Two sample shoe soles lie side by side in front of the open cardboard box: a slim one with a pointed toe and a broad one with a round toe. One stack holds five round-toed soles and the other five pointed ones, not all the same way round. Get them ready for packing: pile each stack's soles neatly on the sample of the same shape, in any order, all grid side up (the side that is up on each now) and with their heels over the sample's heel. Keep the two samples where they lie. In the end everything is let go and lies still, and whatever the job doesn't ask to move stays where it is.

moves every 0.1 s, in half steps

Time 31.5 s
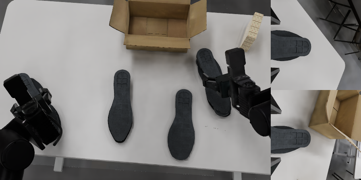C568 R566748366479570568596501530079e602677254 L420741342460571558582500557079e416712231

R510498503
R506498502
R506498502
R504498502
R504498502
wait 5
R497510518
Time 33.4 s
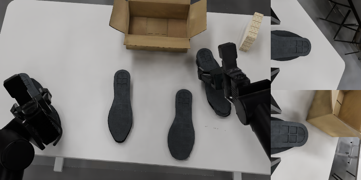C568 R565761377479570568595500530079e586681264 L420741342460571558582500557079e416712231

R496510498
R496504498500500502460
R494502498500500502460
R496502498500500502460
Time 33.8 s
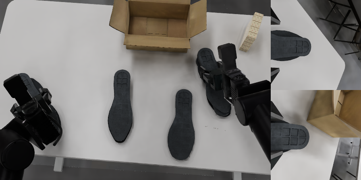C568 R565761377479570568595500530057e585681264 L420741342460571558582500557079e416712231

R498502498498500500470
R498502498498500500470
R498500500500500500470
R498482500
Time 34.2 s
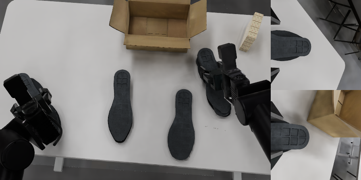C568 R565761377479570568595500530057e586681264 L420741342460571558582500557079e416712231

R498466500
R500452502
R498446506
R498464506
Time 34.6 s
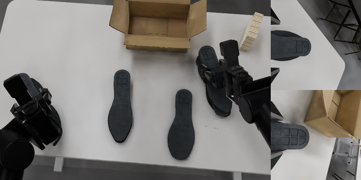C568 R565754377479571568595500530057e590679263 L420741342460571558582500557079e416712231

R498480506
R500492504
R500494504
R500494504
R500494504
